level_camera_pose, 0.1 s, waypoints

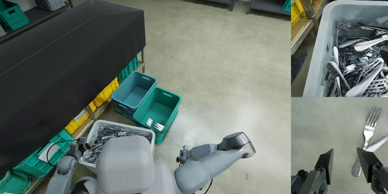R 245 1352 366, 0 99 14, 95 4 -31, 37. L -444 1111 477, 12 61 78, 99 1 -16, 101. Camera 1471, -2 79 62, 100 3 0
R561838342500599514595504469037 L389778369512561578599501484101

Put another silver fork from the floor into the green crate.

R563842338502599513593503463038
